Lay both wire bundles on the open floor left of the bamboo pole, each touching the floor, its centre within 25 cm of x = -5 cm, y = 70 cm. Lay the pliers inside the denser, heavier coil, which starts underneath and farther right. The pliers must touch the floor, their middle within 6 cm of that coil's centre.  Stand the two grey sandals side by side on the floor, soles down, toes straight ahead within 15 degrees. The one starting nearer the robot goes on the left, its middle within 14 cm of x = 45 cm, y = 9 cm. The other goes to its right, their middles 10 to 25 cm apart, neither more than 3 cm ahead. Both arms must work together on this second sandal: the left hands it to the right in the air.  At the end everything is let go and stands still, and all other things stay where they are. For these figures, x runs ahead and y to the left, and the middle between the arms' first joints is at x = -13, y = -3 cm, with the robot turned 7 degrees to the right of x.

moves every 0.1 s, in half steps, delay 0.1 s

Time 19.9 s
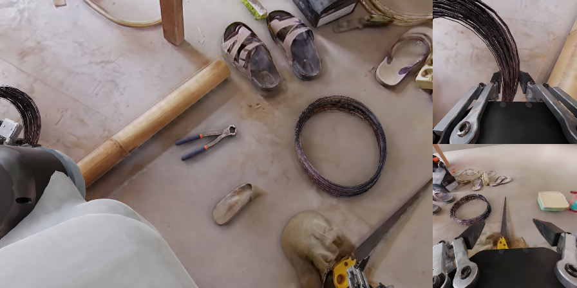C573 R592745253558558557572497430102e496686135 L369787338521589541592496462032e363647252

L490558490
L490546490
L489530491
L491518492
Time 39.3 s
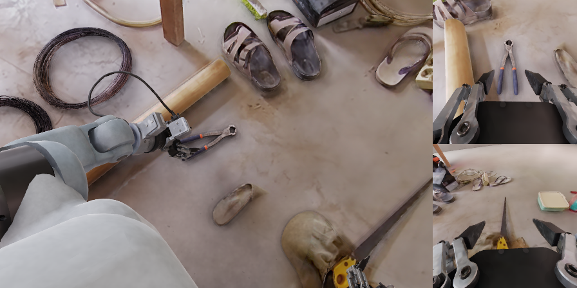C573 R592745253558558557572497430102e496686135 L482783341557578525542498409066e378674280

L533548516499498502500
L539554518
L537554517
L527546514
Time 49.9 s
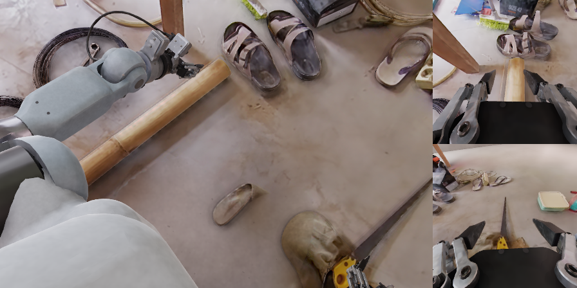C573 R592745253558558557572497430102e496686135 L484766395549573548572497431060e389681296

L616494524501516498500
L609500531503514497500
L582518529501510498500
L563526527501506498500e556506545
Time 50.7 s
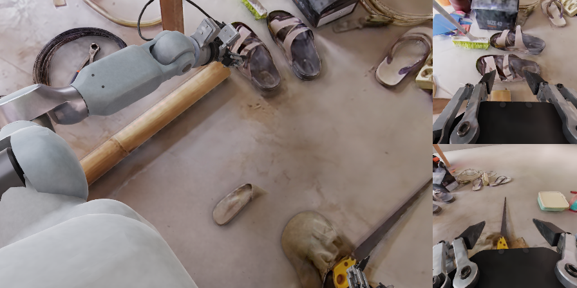C573 R592745253558558557572497430102e496686135 L513770403555571543563498422060e408685314

hold
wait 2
L506506505
L512510510
L523524519499496502500
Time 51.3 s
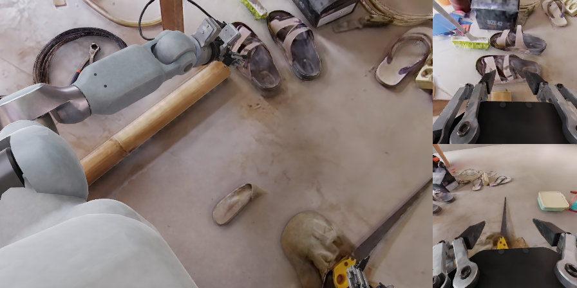C573 R592745253558558557572497430102e496686135 L514771404555571543563498422060e411685315

L532536528
L535542530
L529544531500496500500
L522536523
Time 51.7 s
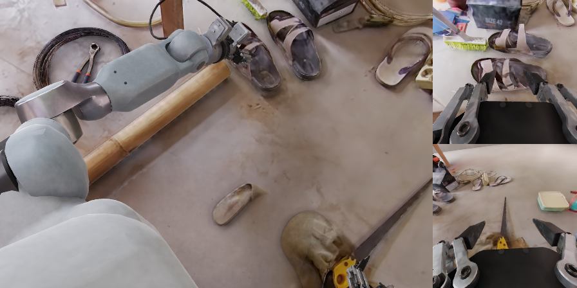C573 R592745253558558557572497430102e496686135 L520777409554571544564498423060e420688317

L517530517
L508518512
L505510507
L502506501500500500460
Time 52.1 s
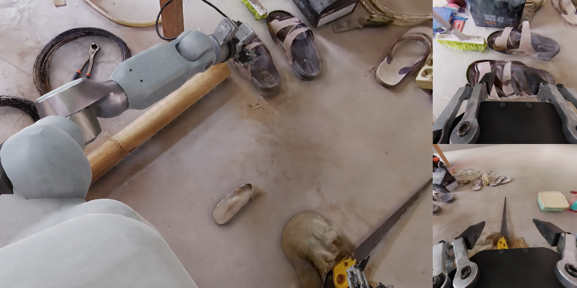C573 R592745253558558557572497430102e496686135 L524782412554571545565498424060e428689319

L502502501500500500460
L500502500500500500460
L500500500500500500469
L500500500500500500470
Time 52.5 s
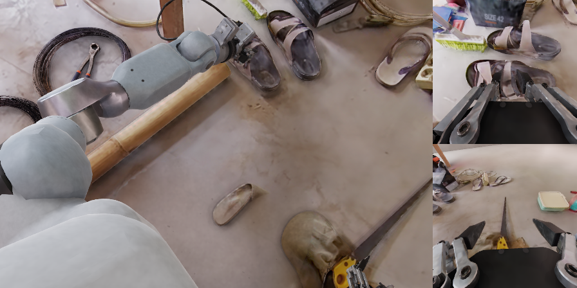C573 R592745253558558557572497430102e496686135 L524783412554571545565498424030e428689319

L500500500500500500470
L500500500500500500470
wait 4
L498490496
L495478493
L489446488
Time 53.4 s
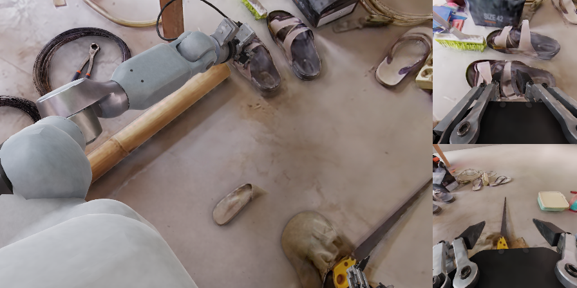C573 R592745253558558557572497430102e496686135 L524782411554572544565498424030e427689318

L485420483
L484400475
L485394468
L489416476
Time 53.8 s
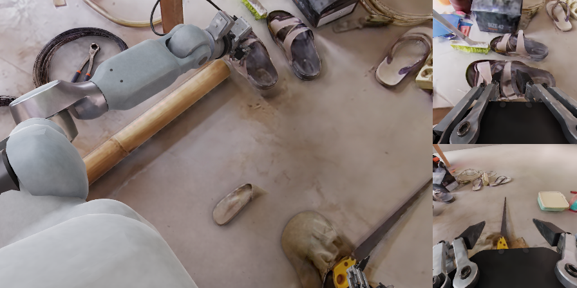C573 R592745253558558557572497430102e496686135 L519768407553572544566498424030e416686317

L495440483e457474509
L496470492e474478513
L497488497
hold
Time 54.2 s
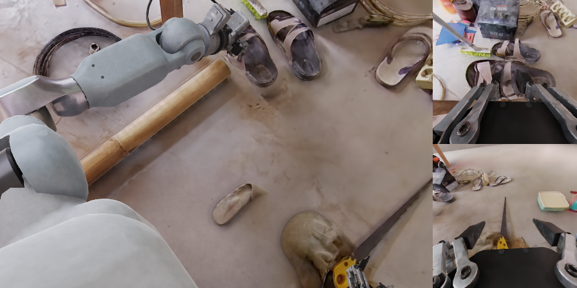C573 R592745253558558557572497430102e496686135 L518758404554572545565498424030e408683317

hold
hold
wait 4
L506500492500506500490
L513502484500512500490
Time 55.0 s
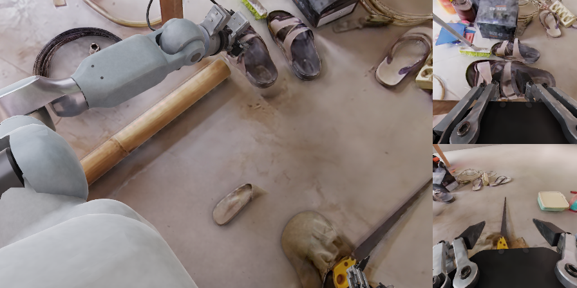C573 R592745253558558557572497430102e496686135 L518758404554572544565498424030e408682317

L527508463500528500490
L538510446500540500490e492460545
L549514429499552502490e502456552
L556518417500560503490
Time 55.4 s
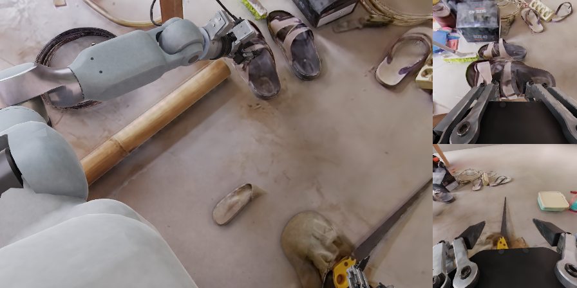C573 R592745253558558557572497430102e496686135 L525759395563571531545498411030e407678323

L559518414502562501490
L558516415500560500490
L558516418499560502490
L559516419500560503490
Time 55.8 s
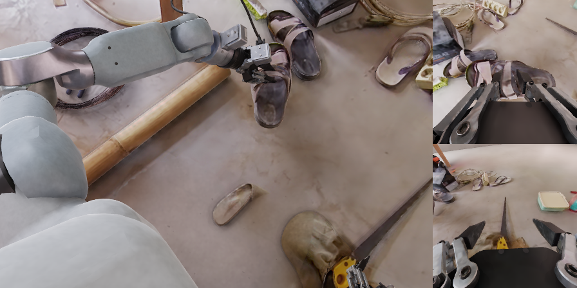C573 R592745253558558557572497430102e496686135 L537762376570571500501498400030e414673331

L562514419500560500490
L562514419500560500490
L559518427502556501490
L556518430500554500490
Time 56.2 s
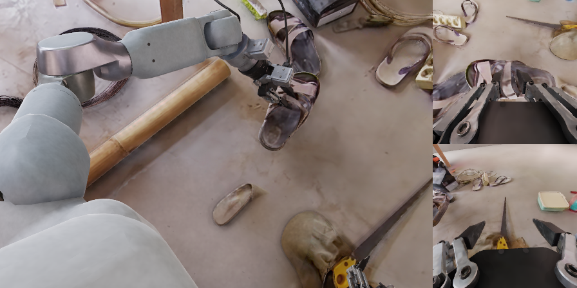C573 R592745253558558557572497430102e496686135 L549765358563571469458499409030e432674336

L544532448499542502490
L531544468500528503490
L512556489500514503490
L503560500
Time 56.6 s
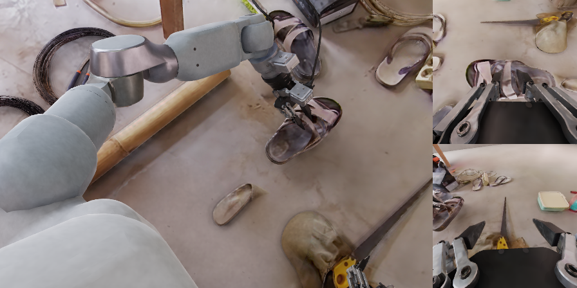C573 R592745253558558557572497430102e496686135 L558772346552571453434499425030e453676335

L495552506
L495542506
L499524507
L500512503
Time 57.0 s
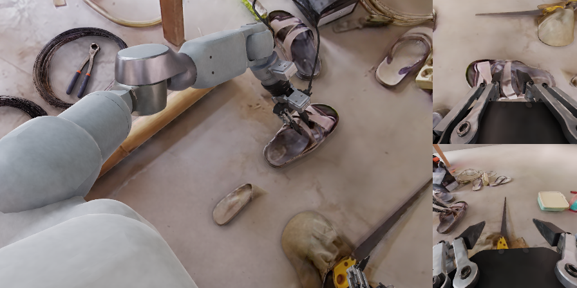C573 R592745253558558557572497430102e496686135 L558781346551571452433498426030e462677332

L502504504502500501529
L503500503500500500529
L504498501500500500526
L499502502500500500509
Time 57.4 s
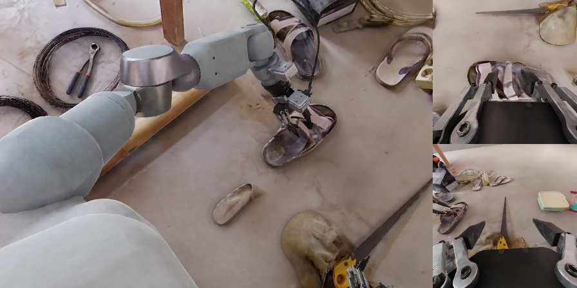C573 R592745253558558557572497430102e496686135 L558782347551571452433499426053e464677331

L498502499
hold
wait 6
L495492503
L491482508
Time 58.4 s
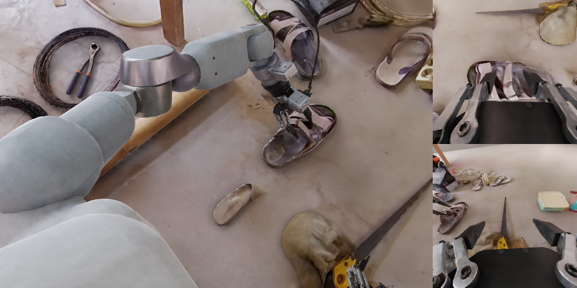C573 R592745253558558557572497430102e496686135 L558782347551571452433498426058e463677332

L482458519
L476442524
L474436538501490498500
L478440544500480500500
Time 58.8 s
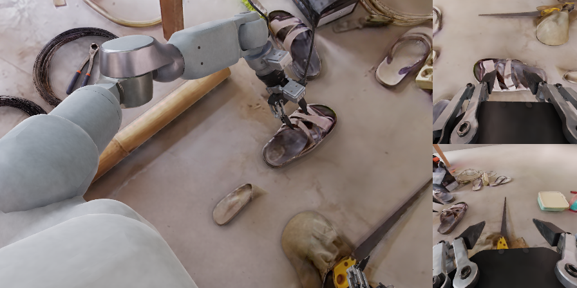C573 R592745253558558557572497430102e496686135 L553774352552572454435498424058e454675335

L482458552500468497500
L490472561500458497500
L486488563500450500500
L490490567500446500500
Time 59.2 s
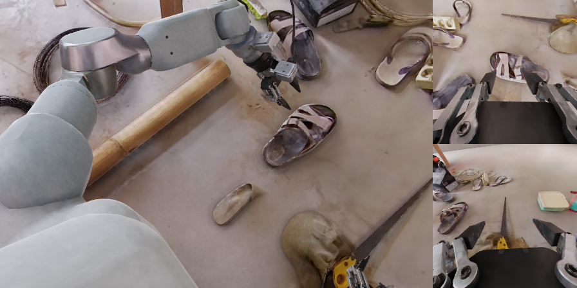C573 R592745253558558557572497430102e496686135 L549767365562572470458498409058e438674337

L490492564498448499500
L490492567500448497500
L488492570501446498500
L487490567500446500500
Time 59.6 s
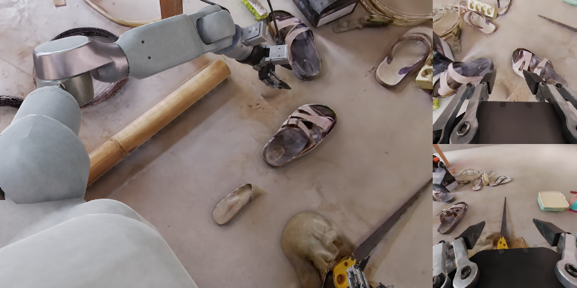C573 R592745253558558557572497430102e496686135 L546766380569572497497499400058e427676333

L490488567498446499500e487534462
L493488566500446497500e501540457
L493490569500444497505
L492490571500446497505
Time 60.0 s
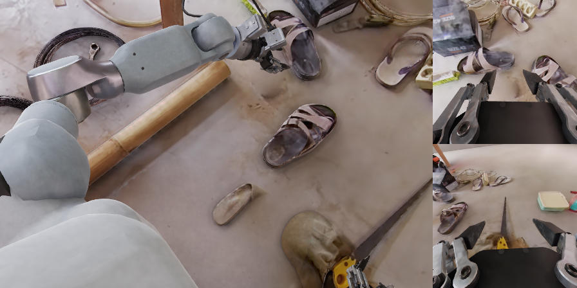C573 R592745253558558557572497430102e496686135 L543765395564572525537499407058e426682326

L497498567500450497500
L499506566498454499500
L509520556498468499500
L514526550500478497500e557500509
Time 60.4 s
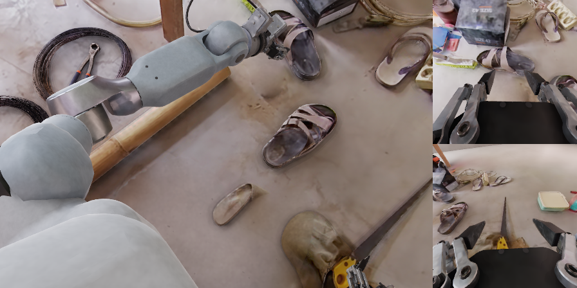C573 R592745253558558557572497430102e496686135 L542766408553572545566499425062e434689320

L511530534500488500500e540492514
L509526517
L509512508
L505502504
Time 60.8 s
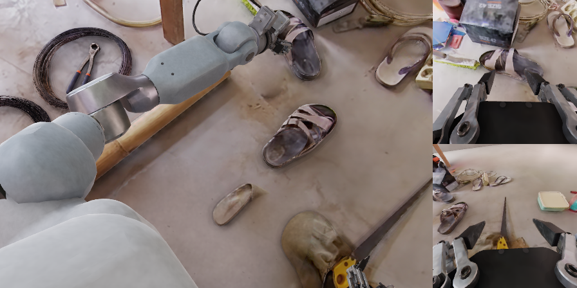C573 R592745253558558557572497430102e496686135 L544771414549572549571499430062e442688321

L504498501
L504498501
L504498501
L503498500
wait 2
L507504503
L512510507500498497500
L520526516
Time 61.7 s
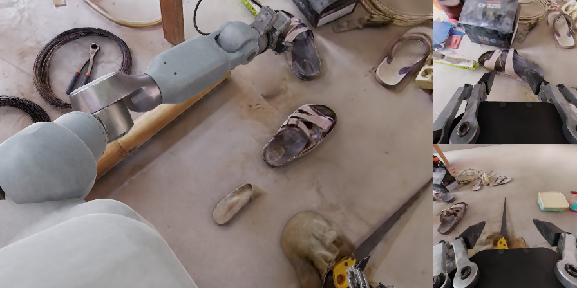C573 R592745253558558557572497430102e496686135 L546772415550572549571498430062e444688322

L525540523500496500500
L526544528
L525544530
L513536528
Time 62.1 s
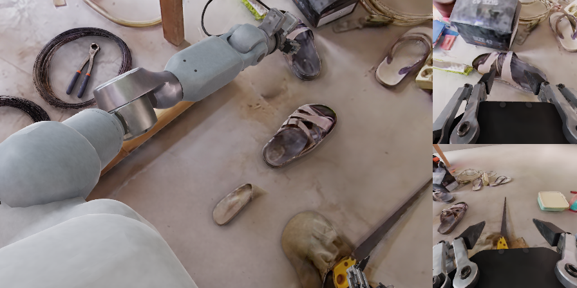C573 R592745253558558557572497430102e496686135 L552778419551570550572497430062e456685323

L505530522
L500522513
L497516507
L495508503499498502460
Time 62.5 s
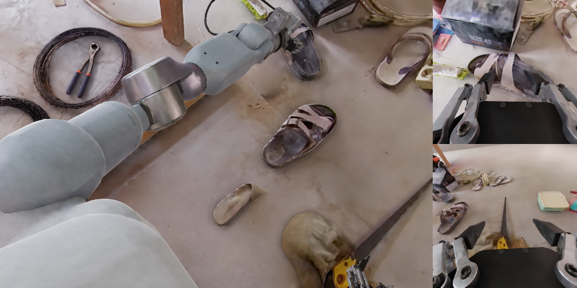C573 R592745253558558557572497430102e496686135 L555783422550571550572498431062e469680326

L495504503499498502460
L496502502500500500460
L499500502500500500466
L498500499500500500477
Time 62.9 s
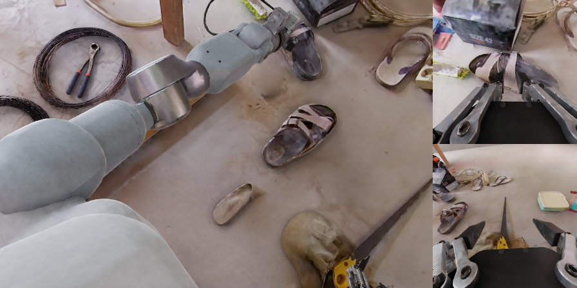C573 R592745253558558557572497430102e496686135 L554783422550571550572498431022e471679326

L497500500500500500479
L497500503500500500479
L497500503500500500479
hold
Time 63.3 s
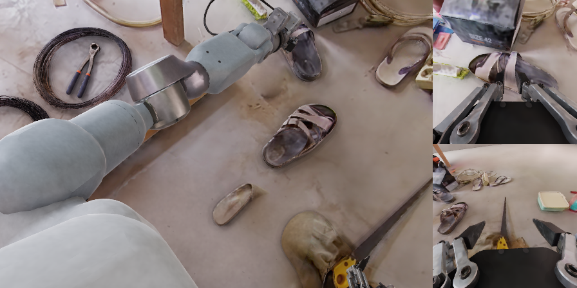C573 R592745253558558557572497430102e496686135 L554783422550571549572497431021e471679326

hold
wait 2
L502492501
L504484501
L513460503
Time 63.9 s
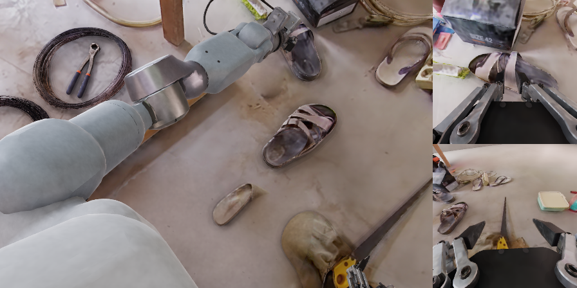C573 R592745253558558557572497430102e496686135 L554783422549572549572498431021e469679326

L520440501
L524412499
Re515494491 L525398494
Re517494488 L527402473503512497490
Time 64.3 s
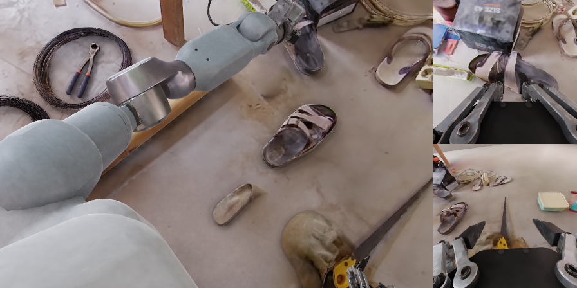C573 R592745253558558557572497430102e496686135 L555772422548573549573498432021e460682326

L528414453503520497490
R494502508 L525446420500530497490
R489504514 L530464399500536497490
R477510532499500502500 L530480383500540500490
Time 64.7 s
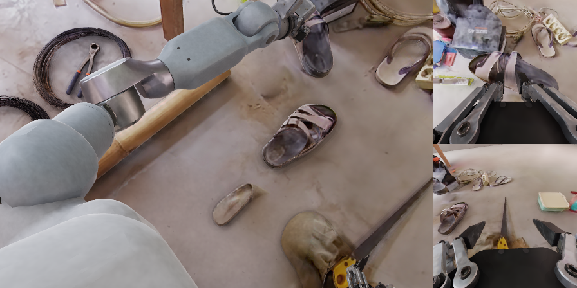C573 R591745254558558557572497430102e497686135 L559758412556572542561498421021e447684327

R468514543 L531484379500542500490
R456518562497500503500e508524535 L529488380501544498490e455480521
R448522568496500505500e510528542 L528490382501542498490e463476524
R443520577496498505500 L527494380500542500490
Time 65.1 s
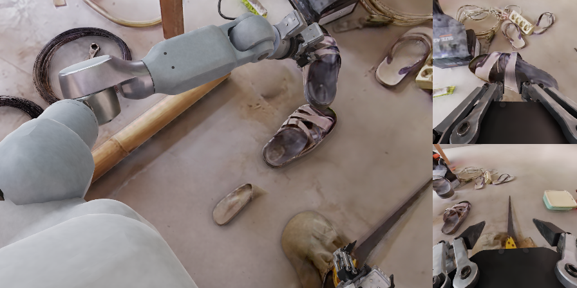C573 R584747263558560556571497430102e496690141 L565755389566571524536498407021e438682329

R443522575 L529494377498542499490
R446522574497500503500 L528496382500542500490
R442526572496500505500e518524551 L528496384500542500490
R447524573496500505500e531524548 L531496384501542498490
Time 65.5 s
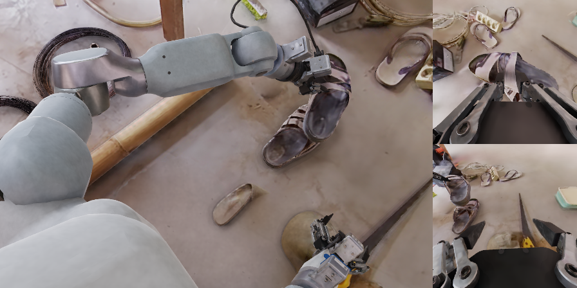C573 R574751278556562555571497430102e494696153 L569756364569572503507498400021e435679332

R450524572 L530498386501542498490
R454524571497498503500 L528502384498542499490
R462528564e528518551 L531502384498542499490
R474526551e543514539 L526504400500536500490
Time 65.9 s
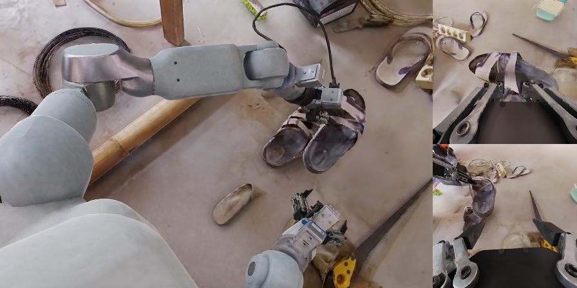C573 R564755293555564554571498430102e497700163 L575756341567572482476498403021e439678334

R481524543 L523504413500530500490
R487520528 L518502443501520498490
R493514515e542504511 L513500464500512497490
R500510500e542502498 L506498487
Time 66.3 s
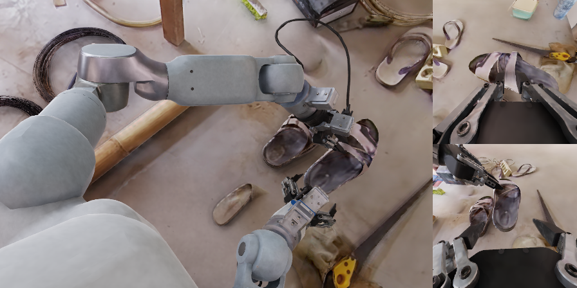C573 R560758302554564554572498430102e501702170 L578758325563571470459498409021e445678334

R503504497 L504496495
R499506494 L504496498
R501506493 L506496499
R501506493 L506496499
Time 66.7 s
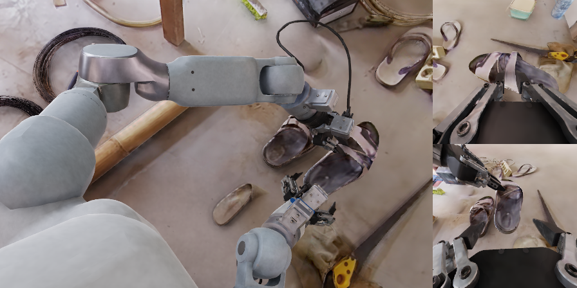C573 R560758302554564554572498431102e505703170 L578758324563571469457498410021e445678334

R501506493 L504494498
R502506494 L504496498
R501504496 L503498500
hold
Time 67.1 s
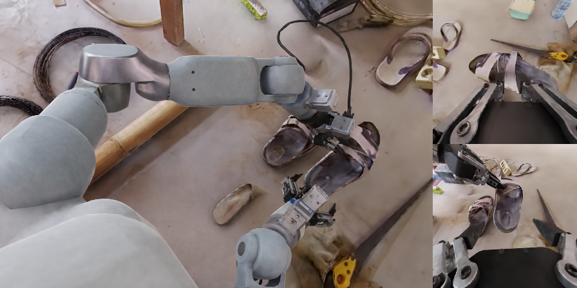C573 R560759302555564554572497430102e506703170 L579758324563571469457498410021e445678334

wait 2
R503506505
R507514511
R517528524499502502500e543504527
R527540534e557504538
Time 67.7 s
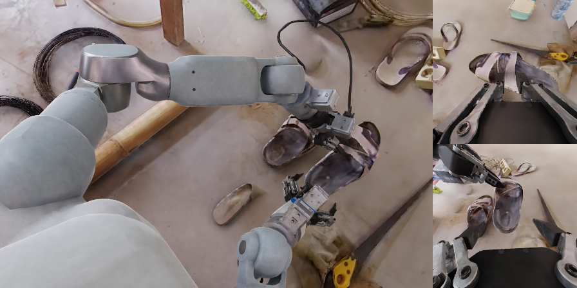C573 R561761303554565553571498430102e507703172 L579757324563571469457498410021e446678334

R538540538
R537544537
R529540531
R527534524e545496533
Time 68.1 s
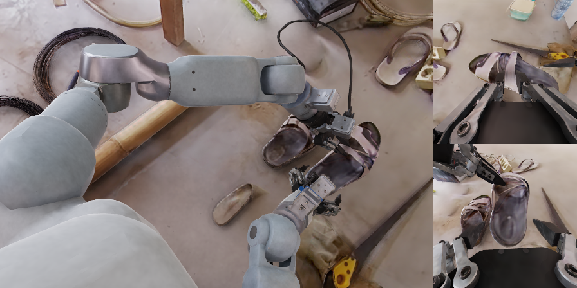C573 R568769310555565553571497430102e516703180 L579757324563571469457498410021e446678334

R519522515e545494521
R512508510
R503502505498498499460
R500502503498500499460
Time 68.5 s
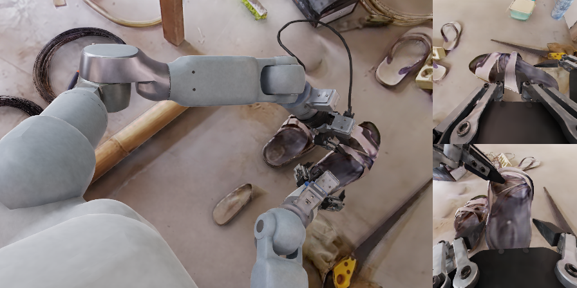C573 R571773313555565553571497430097e521703183 L579757324563571469457498410021e446678334

R499500502500500500460
R500500500500500500460
R500500500500500500460
R500500500500500500460
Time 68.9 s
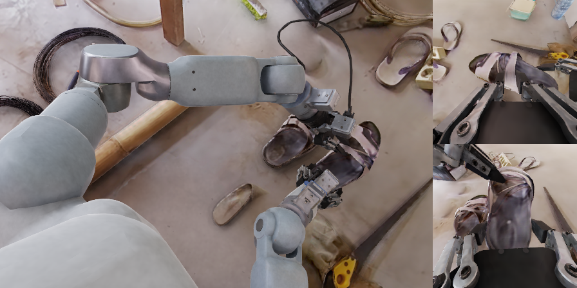C573 R571773313555565552571497430083e521703184 L579757324563571469457498410021e446678334

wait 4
L500500497499500502525
L500500497500500500525
L500500500502502501522
L497502503502500501507
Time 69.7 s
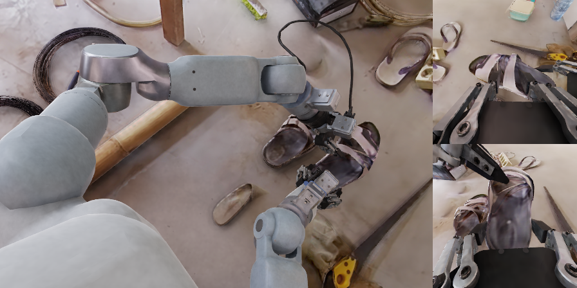C573 R571773313555565552571497430083e521703184 L579757324563571468457498410041e446678334

L497504503
L497504503
L497504500
hold
L491492505
L481480511
L461456520
